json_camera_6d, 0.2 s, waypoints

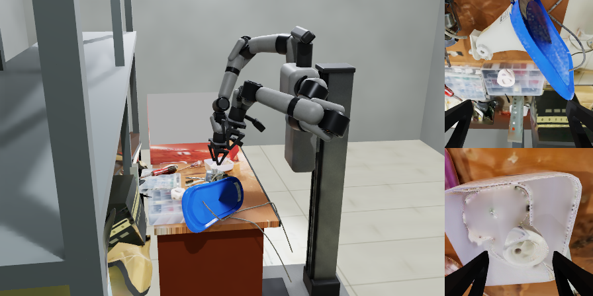R -26 57 2135, -12 95 28, 33 30 -90, 60. L 19 -20 1711, -30 91 30, 14 35 -93, 89. Camera 836, 0 -94 -34
{"right": {"position": [-0.026, 0.057, 2.135], "rotation": [0.938, 0.014, 0.346, 0.326, 0.301, -0.896], "gripper": 0.060}, "left": {"position": [0.019, -0.020, 1.711], "rotation": [0.944, 0.236, 0.230, 0.138, 0.351, -0.926], "gripper": 0.089}}

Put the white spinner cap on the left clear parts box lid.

{"right": {"position": [-0.034, 0.068, 2.135], "rotation": [0.936, 0.027, 0.351, 0.325, 0.317, -0.891], "gripper": 0.061}, "left": {"position": [0.019, -0.020, 1.711], "rotation": [0.944, 0.236, 0.230, 0.138, 0.351, -0.926], "gripper": 0.089}}
